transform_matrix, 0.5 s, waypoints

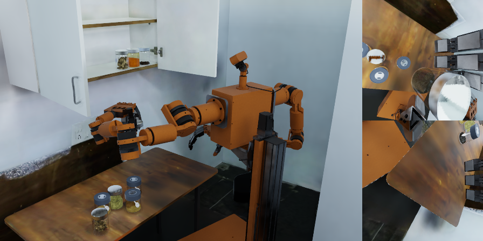R 344 -52 165, -14 10 -98, -99 -5 14, 114, tips -129 -30 147, -224 -160 112, -204 -195 107, -176 -221 96. L 365 493 429, -22 0 -98, 96 -18 -21, 54, tips -129 53 135, -171 140 124, -118 142 128, -91 163 116. Base. Head 28 33. Camera -1214 1283 1128, 77 -54 -34, -58 -82 0
right matrix: 0.039 -0.989 -0.144 0.344 -0.993 -0.054 0.102 -0.052 -0.108 0.139 -0.984 0.165; gripper: 0.114; thumb: -0.129 -0.030 0.147; index: -0.224 -0.160 0.112; middle: -0.204 -0.195 0.107; ring: -0.176 -0.221 0.096
left matrix: 0.175 0.961 -0.215 0.365 0.984 -0.180 -0.004 0.493 -0.043 -0.211 -0.977 0.429; gripper: 0.054; thumb: -0.129 0.053 0.135; index: -0.171 0.140 0.124; middle: -0.118 0.142 0.128; ring: -0.091 0.163 0.116
base: 0.000 0.000 0.000
head: 0.488 0.575

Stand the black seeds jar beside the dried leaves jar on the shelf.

right matrix: 0.041 -0.989 -0.145 0.344 -0.993 -0.056 0.102 -0.052 -0.109 0.140 -0.984 0.165; index: -0.223 -0.160 0.112; middle: -0.205 -0.196 0.107; ring: -0.175 -0.220 0.096
left matrix: -0.224 0.957 -0.185 0.411 0.974 0.210 -0.090 0.486 -0.047 -0.200 -0.979 0.610; gripper: 0.052; index: -0.171 0.140 0.125
head: 0.485 0.574
